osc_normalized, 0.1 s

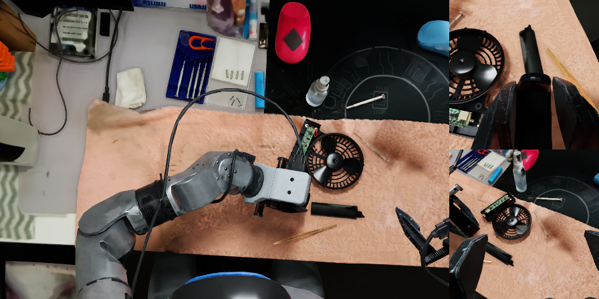R 159 -279 199, 74 33 -58, 37 -93 -5, 82. L 182 -125 58, -24 -77 -59, -95 30 1, 27. Camera 110 9 980, 17 -1 -98, -6 -100 0

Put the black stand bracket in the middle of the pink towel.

[0.000, 0.000, 0.000, 0.000, 0.000, 0.000, -1.00, 0.000, 0.000, 0.000, 0.000, 0.000, 0.000, 1.00]
